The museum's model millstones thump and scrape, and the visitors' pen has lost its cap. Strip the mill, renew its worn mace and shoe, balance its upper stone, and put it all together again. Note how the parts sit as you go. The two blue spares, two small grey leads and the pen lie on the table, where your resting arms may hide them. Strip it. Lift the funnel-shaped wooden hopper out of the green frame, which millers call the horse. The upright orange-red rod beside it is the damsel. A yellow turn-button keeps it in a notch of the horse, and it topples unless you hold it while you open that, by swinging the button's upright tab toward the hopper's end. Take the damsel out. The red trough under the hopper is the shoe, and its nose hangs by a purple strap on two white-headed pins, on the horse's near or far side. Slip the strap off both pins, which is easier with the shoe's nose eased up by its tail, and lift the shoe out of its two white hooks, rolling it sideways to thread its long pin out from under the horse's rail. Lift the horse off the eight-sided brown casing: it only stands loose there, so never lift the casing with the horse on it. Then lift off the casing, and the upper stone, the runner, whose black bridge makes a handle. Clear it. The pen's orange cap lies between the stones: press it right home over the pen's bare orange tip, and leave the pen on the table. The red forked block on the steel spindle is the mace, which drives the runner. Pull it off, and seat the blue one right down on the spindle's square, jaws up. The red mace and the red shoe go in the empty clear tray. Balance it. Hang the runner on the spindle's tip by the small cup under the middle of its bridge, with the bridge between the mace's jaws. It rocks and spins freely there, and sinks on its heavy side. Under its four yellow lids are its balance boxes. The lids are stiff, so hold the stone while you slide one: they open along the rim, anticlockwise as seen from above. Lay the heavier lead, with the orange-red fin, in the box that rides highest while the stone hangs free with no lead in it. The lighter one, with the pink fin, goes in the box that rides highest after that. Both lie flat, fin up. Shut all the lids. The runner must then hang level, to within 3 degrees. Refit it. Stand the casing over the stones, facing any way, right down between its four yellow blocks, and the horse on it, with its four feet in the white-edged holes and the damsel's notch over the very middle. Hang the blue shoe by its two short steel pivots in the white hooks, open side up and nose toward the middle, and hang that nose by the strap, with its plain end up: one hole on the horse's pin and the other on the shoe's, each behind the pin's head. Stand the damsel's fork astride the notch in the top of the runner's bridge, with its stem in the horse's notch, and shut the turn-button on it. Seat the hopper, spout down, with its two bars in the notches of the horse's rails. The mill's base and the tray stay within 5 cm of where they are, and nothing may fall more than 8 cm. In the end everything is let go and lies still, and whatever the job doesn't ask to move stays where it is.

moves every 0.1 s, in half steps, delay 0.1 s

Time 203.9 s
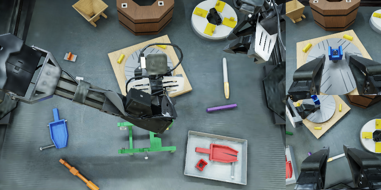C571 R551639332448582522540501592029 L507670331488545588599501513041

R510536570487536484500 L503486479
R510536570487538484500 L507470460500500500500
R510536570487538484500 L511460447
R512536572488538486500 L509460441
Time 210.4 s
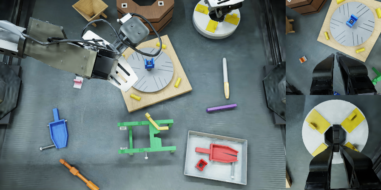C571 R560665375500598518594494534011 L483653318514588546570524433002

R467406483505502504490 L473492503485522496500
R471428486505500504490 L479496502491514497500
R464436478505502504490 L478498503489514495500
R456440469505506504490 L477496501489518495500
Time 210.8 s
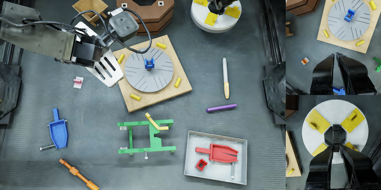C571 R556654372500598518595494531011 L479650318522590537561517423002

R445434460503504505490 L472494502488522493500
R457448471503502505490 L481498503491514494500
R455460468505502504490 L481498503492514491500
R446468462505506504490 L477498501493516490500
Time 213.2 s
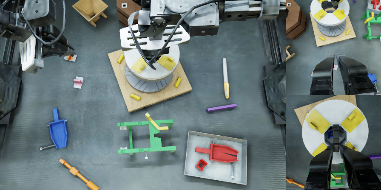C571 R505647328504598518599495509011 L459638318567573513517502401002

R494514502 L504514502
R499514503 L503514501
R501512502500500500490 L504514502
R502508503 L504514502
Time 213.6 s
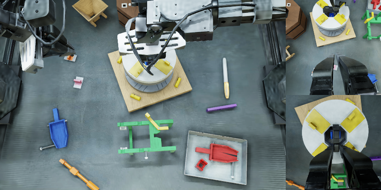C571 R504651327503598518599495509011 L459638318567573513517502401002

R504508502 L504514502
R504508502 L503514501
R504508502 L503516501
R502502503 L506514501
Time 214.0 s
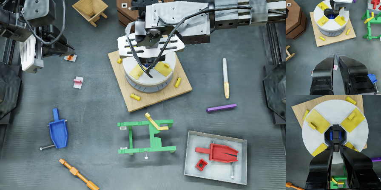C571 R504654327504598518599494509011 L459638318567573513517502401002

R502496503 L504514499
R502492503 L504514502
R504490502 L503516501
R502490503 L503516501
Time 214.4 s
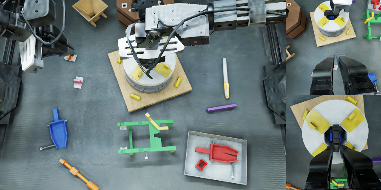C571 R504655327504598518599494509011 L459638318567573513517502401002

R502490503 L504514499
R502488503 L504514502
R503490505 L504514502
R502490503 L503516501
R502490503 L504514502
R502490503 L504514502
R502490503 L504514499
R501488504 L504514499
R502490503 L503516501
R502488503 L504514499
R502490503 L504514499
R501490502 L503516501
R501488504 L504514499
R502490503 L504514499
R502490503 L504514499
R501490502 L504516499
R501488504 L504514499
R499488503 L503516501
R499488503 L504514499
R499488503 L504514499
R501488502 L504514499
R498488501 L504514499
R501490502 L504514499
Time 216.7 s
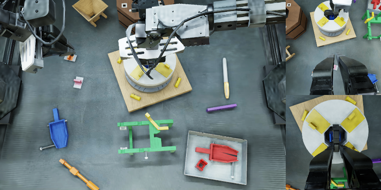C571 R504656327504598518599494509011 L459638318567573513517502401002

R501490502 L504514499
R500490500 L504514499
R498492501501498502490 L504514499
R499498498 L504514499
R497498499 L503512501
R498506497 L503512501
R499512498 L503512501
R502514499 L503512501
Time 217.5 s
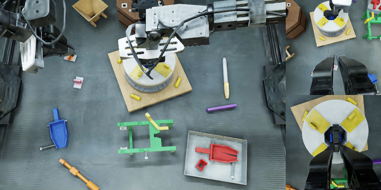C571 R504656327503598519599495510011 L459638318567573513517502401002

R503514498 L503510501
R503516498 L503510501
R503516498 L503510501
R502518499 L503512501
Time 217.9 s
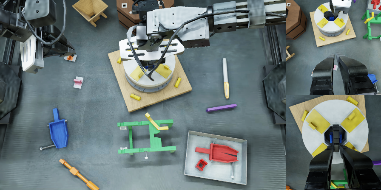C571 R504658327503598519599495510011 L459638318567573513517502401002

R503516498 L503512501
R502512499 L503512501
R503508498 L503510501
R502508496 L503510501
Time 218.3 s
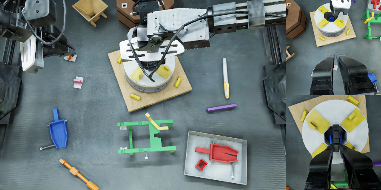C571 R504659327503598519599496510011 L459638318567573513517502401002

R502506499 L501512502
R502506499 L503510501
R502506499 L503512501
R502506499 L503512501
R502506499 L503510501
R501506497 L503510501
R502506499 L503512501
R502508496 L503512501
R501506497 L503510501
R501506497 L503510501
R502506499 L503512501
R502506499 L501512502
R501506497 L501512502
R502508499 L503512501
R502506499 L501512502
R502506499 L503510501
R501508497 L503510501
R502506499 L503510501
R502508499 L501512502
R502508499 L504510502
R502506499 L503512501
R504516499499500496490 L503510501
R503522498498500494490 L503510501
R506522498498500494523 L501512502
R506516501499500496523 L503510501
R504516499499500496518 L503510501
R504514499 L501512502
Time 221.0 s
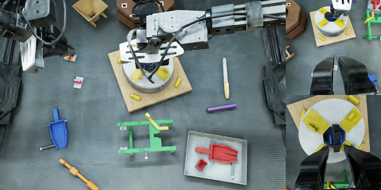C571 R504660327503598519599495510031 L459638318567573513517502401002

R506514501 L503512501
R504512499 L503510501
R506514501 L503510501
R504510502 L503510501
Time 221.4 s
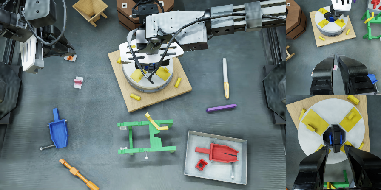C571 R504660327504598519599494510033 L459638318567573513517502401002

R504508502 L503512501
R503508501 L503510501
R503508501 L503510501
R501480497498496501500 L501512502
R498450494499494506500 L501512502
R494446492500494507500 L503510501
R501458497500484514472 L503510501
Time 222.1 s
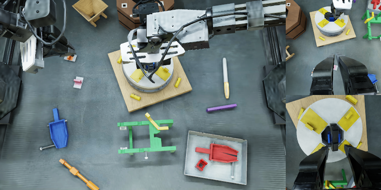C571 R505658327504598518599494511033 L459638318567573513517502401002

R511480498501472519472 L503512501
R514490500501466523484 L503510501
R514494500502466525500 L502510503
R513494506503466527500 L501512502
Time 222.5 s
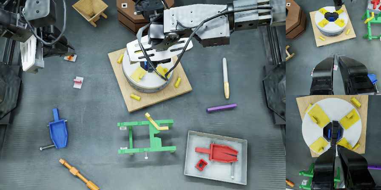C571 R507654326491598519596504528001 L459638318567573513517502401002

R513498506506466527500 L503510501
R514496510509470528500 L501512502
R513498508509470528500 L503512501
R514498507511470527500 L524518511494488513500
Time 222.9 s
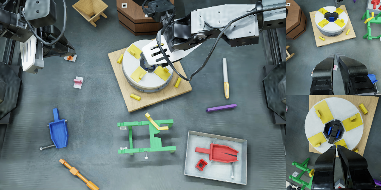C571 R509654326471594518586517548001 L459638318567573513517501401002

R516500509512470526500 L545528518491478526500
R514500507515470526500 L559528521489472531500
R514502507515472526500 L560526522489470531500
R514504507518472527500 L559526523491470530500
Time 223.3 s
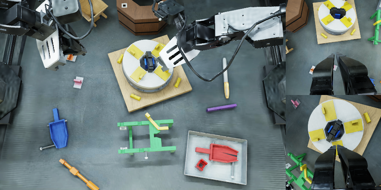C571 R511653326454587518571525565001 L466643321554583517530499405002

R514502510519474526500 L557526524491470530500
R514502510522476526500 L558524526491470530500
R514502507522476526500 L557522524489470531500
R516504509526476524500 L555522528489468531500
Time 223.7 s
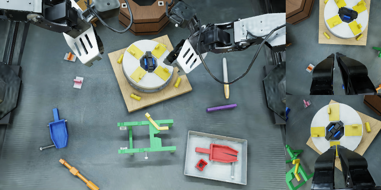C571 R514653327437576518555526579001 L475647324534592519547501412002

R516506509526476524500 L554522527488466529500
R516508506527478523500 L554522527488466529500
R519510507529480522500 L555520526488468529500
R513510506519492514500 L537514519493478519500
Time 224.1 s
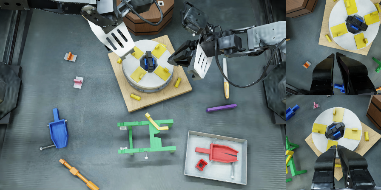C571 R517653327424563517536518592001 L484652328511598518562507422002

R513510508513498513500 L533508517494480516500
R513514506513496513500 L533508517494480516500
R512516504515492512500 L534508518494480516500
R509516503511494505500 L523502513496484508500
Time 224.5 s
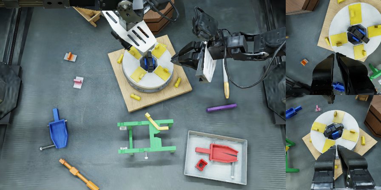C571 R519653327418553519530511595001 L489655331497599514569513429002

R509520503511494502500 L518500509496488508500
R509522506511496502500 L518500509497488507500
R508524509513496501500 L518500509497488507500
R510524508510498501500 L518498509497488507500
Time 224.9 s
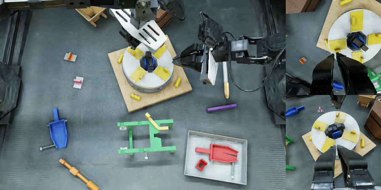C571 R520654327415548519524505597001 L493656332489599512572516433002

R510522508509498499500 L517498511497488507500
R510522508509498499500 L515498512497488507500
R508522509507498500500 L514498510498490504500
R507520507 L510498508498492501500
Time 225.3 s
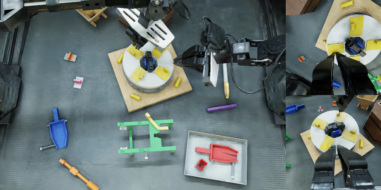C571 R521655327413546519521500598001 L495658333483598510575519437002

R506516508 L506492506
R507518507 L505490504
R506518506 L503490505
R504516507 L503490505
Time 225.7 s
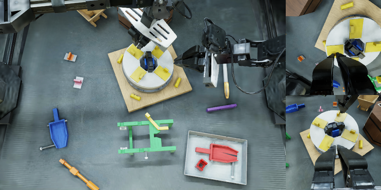C571 R521656327412544519520498598001 L496658333482598509576520438002

R504516507 L503490505
R506516506 L502490506
R504516507 L501492504
R504514507 L503490505
R504514507 L501492504
R504516507 L502492506
R504514507 L501492504
R504514507 L502492503
R504514507 L501492504
R503514505 L502492506
R503514505 L501490504
R504514507 L501490504
R503514505 L501490504
R503516505 L501492504
R504514507 L501490504
R504514507 L501492504
R503514505 L501492502
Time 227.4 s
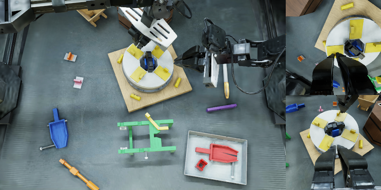C571 R521656327412545519520498598001 L496658333482598509576520438002

R503514505 L502492503
R504514507 L502490503
R504514507 L501492502
R489522512500504500500 L499496503499496498500
R473528518502506503500 L497500502497494499500
R476522518502506503500 L495500503497494499500
R487524513 L495498503
R498530508501502497500 L497498502
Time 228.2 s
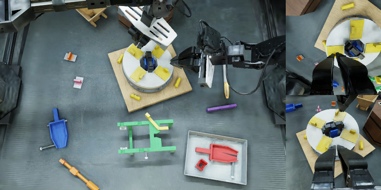C571 R519659328412543520522498598001 L496658333482598508577519439002

R503532508
R504534507
R506532508 L498496501
R507530507
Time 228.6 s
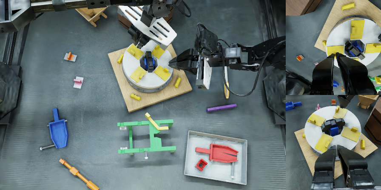C571 R518662328412543520521498598001 L496658333482598508577519439002

R512530507498504494500
R513528506499504491500 L500496500
R517530503499504491500 L498496501
R517528503499502491500
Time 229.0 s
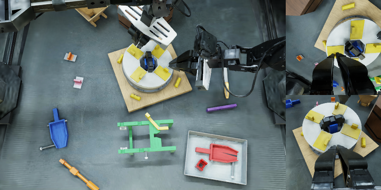C571 R518664329412544521522498598001 L496658334482598507578519440002

R514526503499502491500
R514526503499502491500
R514526503499502491500
R514528503499502491500
R514528503499502491500
R514528503499502491500
R514524503498502494500
R514524503498502494500
R514526503499502491505
R514526503499502491505
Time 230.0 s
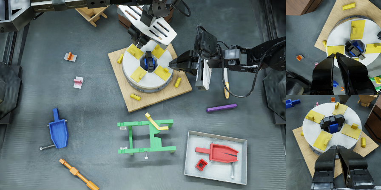C571 R518664329412543521522498598001 L496658334482598507578519440002

R512526504499502491500
R514526503499502491500
R514526503499502491500
R515526504499502491500
R514526503499502491500
R514526503499502491500 L498510497503500498500
R512526504499502491500 L497520495505500497500
R514526503499502491500 L498524497505502497500
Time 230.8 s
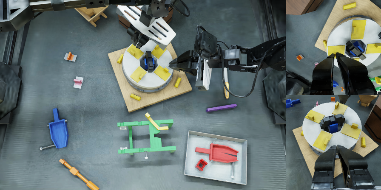C571 R518664329412544521522498598001 L495659334483598508578519441002

R515528504497504492500 L498526497
R514526503499502491500 L499518496
R512526504499502491500 L502510492
R514526503499502491500 L494502484
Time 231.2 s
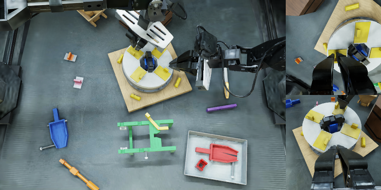C571 R518664329412544521522498598001 L495662334483598509579519441002

R514526503497502492500 L489498476
R514526503499502491500 L485498467
R514526503499502491500 L485500467
R514526503499502491500 L483500461
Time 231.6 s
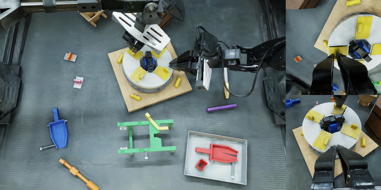C571 R518664329412544521522497598001 L492662332484598510579519442002

R514528503499502491500 L485502459
R514528503499502491500 L482502459
R514528503499502491500 L484502458
R514528503497502492500 L491502468
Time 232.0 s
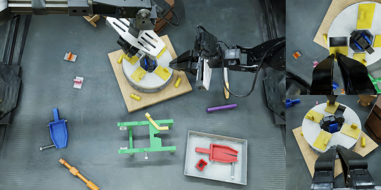C571 R518664329412544521522497598001 L489661328484598510579519442002

R512526504497504492500 L496504476
R512526504500502493500 L508498490
R511524502500502493500 L517488501
R511526502500502493500 L498468504497498499524
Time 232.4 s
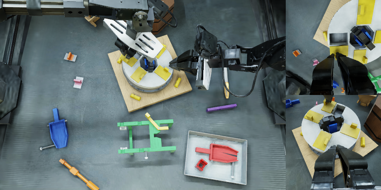C571 R518664329412544521522498597001 L489660327485598510579518442002

R514526503499502491500 L474456512499492496524
R514526503497502492500 L447472518500486493514
R514526503497502492500 L430494525502482492500
R513528501499502491500 L430512525502482492500
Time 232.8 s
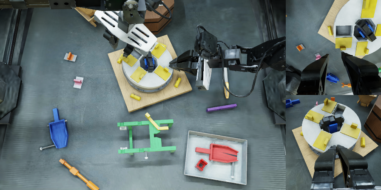C571 R518664329412543521522497598001 L483654327486599509582516445025

R511526502499502491500 L429528523501484494500
R514526503499502491500 L430538520501484494500
R514528503499502491500 L433544518501484494500
R514528500499502491500 L431546519500484493500
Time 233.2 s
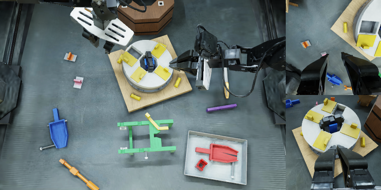C571 R518664329412544521522498598001 L471658331490599508588513453025

R514528503499502491500 L431546519500484493500
R513526501499502491500 L434546520501486494500
R514526503497502492500 L434548520501486494500
R513526501499502491500 L435550517499486496500
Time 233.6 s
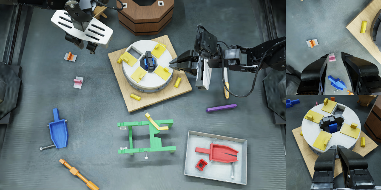C571 R518664329412544521522497597001 L460664333495600508592508461025

R514526503499502491500 L437548518501486497500
R514528503499502491500 L457536514499488498500
R513526501499502491500 L464532512500492500500
R513526501499502491500 L466530511500494500500
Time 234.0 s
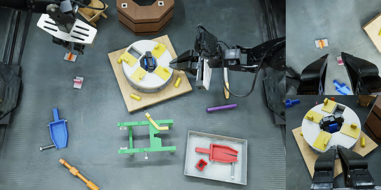C571 R518664329412544521522498597001 L451669336498600508595505468025

R514526503497502492500 L466530511500494500500
R514528503499502491500 L471526510500494500500
R514526503499502491500 L477524508
R514526503497502492500 L479522509498496501500
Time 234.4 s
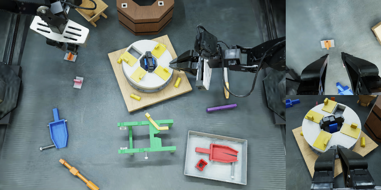C571 R519664329412544521522498598001 L447672337500600509596503472025

R513526501499502491500 L480522506
R513526501499502491500 L481520508499496503500
R513526501499502491500 L482520505
R512526504500502493500 L483520507
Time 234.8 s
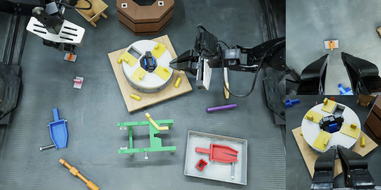C571 R519664329413544521522498597001 L444674338501600509596502474025

R512526504497502492500 L489516505
R513528501499502491500 L493514504
R513526501499502491500 L496512505
R513526501497502492500 L495512503
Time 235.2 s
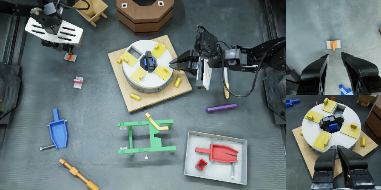C571 R519664329413544521522498597001 L443674338501600509597502475025

R512526504497502492500 L496512505
R514526503499502491500 L495512503
R513526501500502493500 L495512503
R513526501499502491500 L495512503
